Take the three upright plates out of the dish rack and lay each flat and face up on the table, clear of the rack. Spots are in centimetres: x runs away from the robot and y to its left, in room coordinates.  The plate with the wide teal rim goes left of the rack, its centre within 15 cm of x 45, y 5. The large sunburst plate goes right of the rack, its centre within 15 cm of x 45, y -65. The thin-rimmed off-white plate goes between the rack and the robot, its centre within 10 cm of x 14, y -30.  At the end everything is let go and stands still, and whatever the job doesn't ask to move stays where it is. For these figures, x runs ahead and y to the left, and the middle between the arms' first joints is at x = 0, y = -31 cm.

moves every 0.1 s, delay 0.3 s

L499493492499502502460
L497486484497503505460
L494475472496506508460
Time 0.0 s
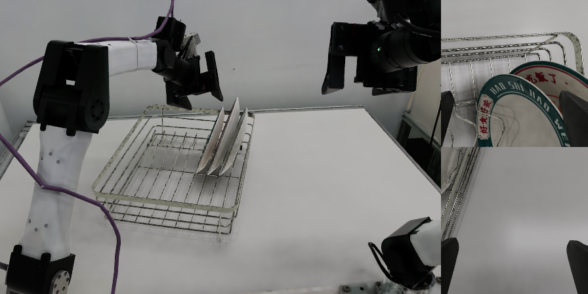C533 R557578409486550585599511509089 L492617478546559566588462472089

L492461465496508510471
L492446453498511511476
L493435443499513512489
L495439430501514514500
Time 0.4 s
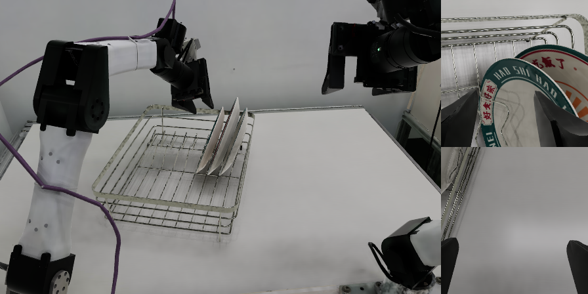C533 R557578409486550585599511509089 L490620474544566560590464474040

L497447423502515515500
L500470423504514516500
L501492427504513516500
L503514446505510513500
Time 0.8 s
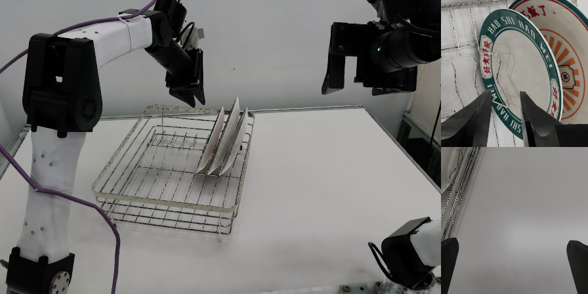C533 R557578409486550585599511509089 L489608460542573553590473466023

L507523466508508510500
L509522490510505505500
L513516506512503501500
L513503515513502498500
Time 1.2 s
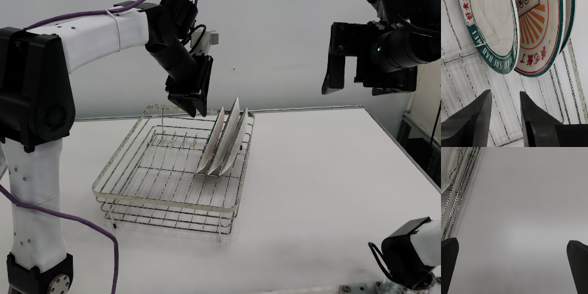C533 R557578409486550585599511509089 L491607437539579548587485453023

L513497517512501497500
L510492513510501498500
L508490510508501498500
L506492506505501499500
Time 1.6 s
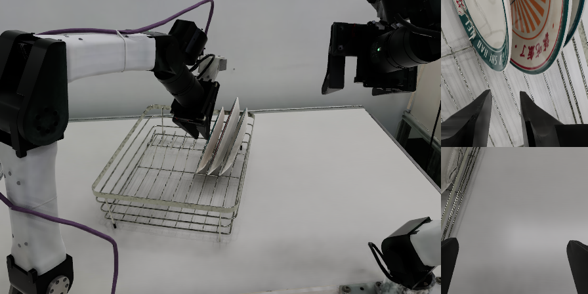C533 R557578409486550585599511509089 L492617435537579549586490451023

L504494504504501500500
L503495502503501500500
L504495502503502500500
L504495502503502500500
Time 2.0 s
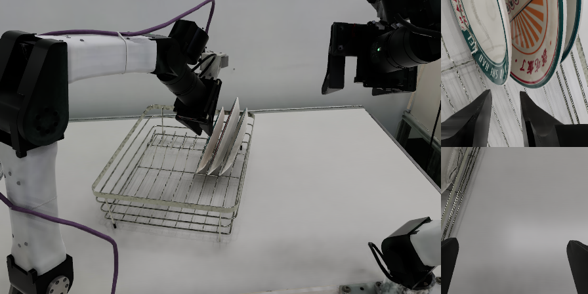C533 R557578409486550585599511509089 L494616437538576553586491451023

L503496502
L501496501
L500497501
L500498500
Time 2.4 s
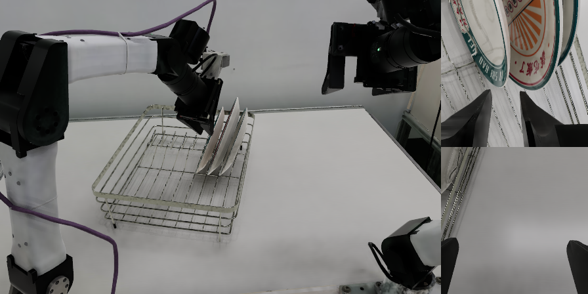C533 R557578409486550585599511509089 L494616437538575554586492450023

L500498500
L500498500
L500498500
hold
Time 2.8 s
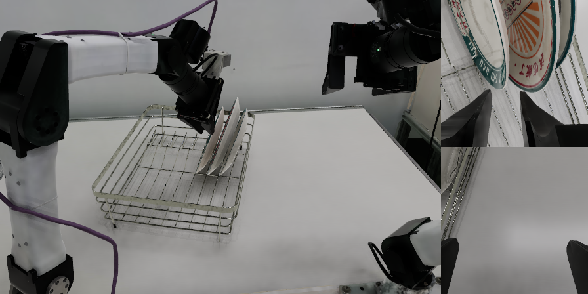C533 R557578409486550585599511509089 L495615437539575554586493449023

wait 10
L502502504
L505506508
L508512513500499499500
L512518518
L513523520
L513526519
L511522516
L509515514
L507510511
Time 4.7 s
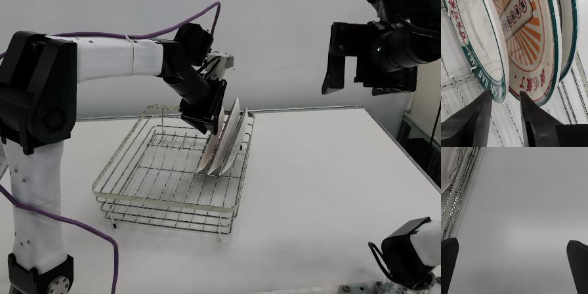C533 R557578409486550585599511509089 L497618441539574555586493449023

L506507508
L505507507
L504508506
L504509505
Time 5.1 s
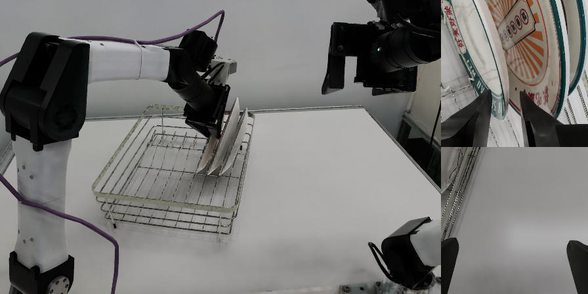C533 R557578409486550585599511509089 L499621443539574555586493449023

L503510505
L503509503
L501506502
hold
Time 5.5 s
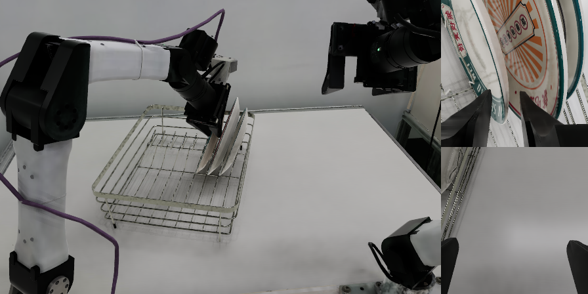C533 R557578409486550585599511509089 L499621444539574555586493449023

L501497501
L500497501
hold
hold
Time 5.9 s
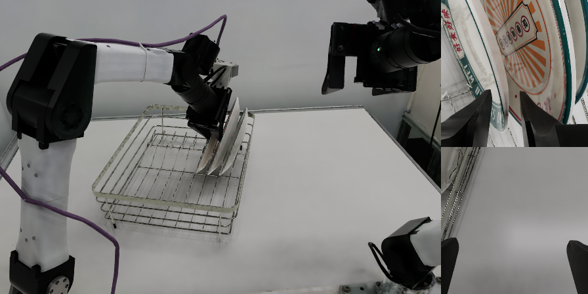C533 R557578409486550585599511509089 L499624444539575554586492449023

hold
hold
L498500499500500499477
L496500499499500497477
L497500499499500497486
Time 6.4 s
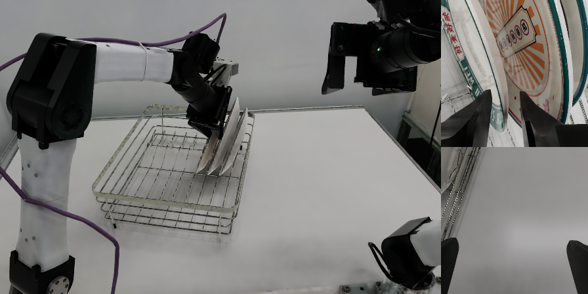C533 R557578409486550585599511509089 L500623445539574555586492449023

L497500499500501497495
L499500498500501498495
L499500498500501498495
L500495498
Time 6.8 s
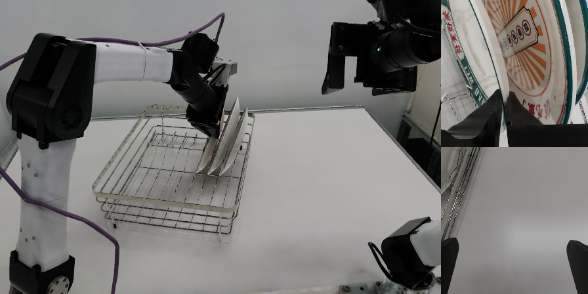C533 R557578409486550585599511509089 L500623445539574555586491451005

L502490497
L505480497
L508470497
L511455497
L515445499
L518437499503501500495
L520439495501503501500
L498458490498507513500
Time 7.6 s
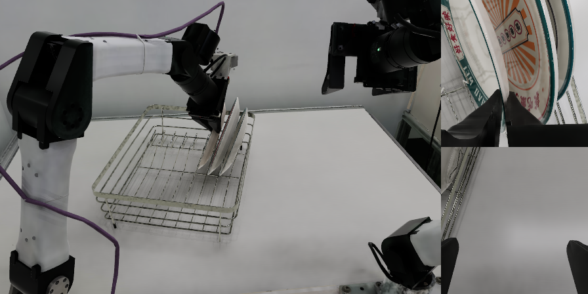C533 R557578409486550585599511509089 L501613445539573555587489452003

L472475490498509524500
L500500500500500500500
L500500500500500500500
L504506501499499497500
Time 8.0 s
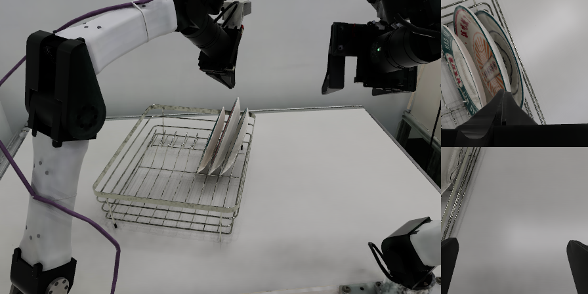C533 R557578409486550585599511509089 L508590447546565560584491446000

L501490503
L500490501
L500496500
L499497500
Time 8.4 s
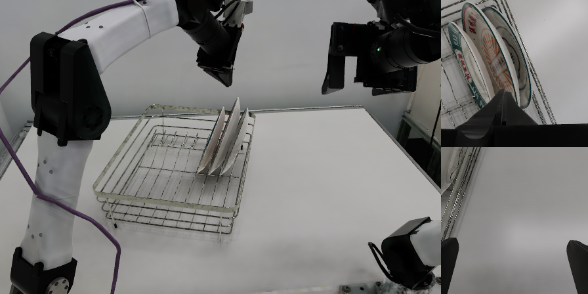C533 R557578409486550585599511509089 L507590448544567560584494446000

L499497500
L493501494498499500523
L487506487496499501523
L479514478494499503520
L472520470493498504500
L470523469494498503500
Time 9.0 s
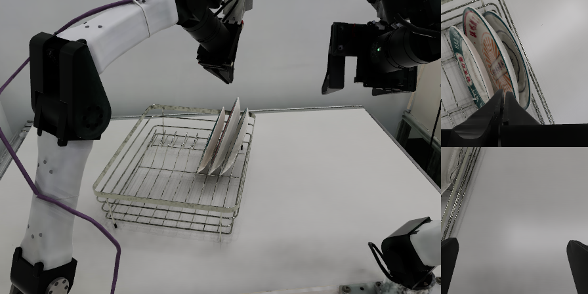C533 R557578409486550585599511509089 L507589448544566561584494446012

L471525471496498501500
L479528481
L486532490
L496529501
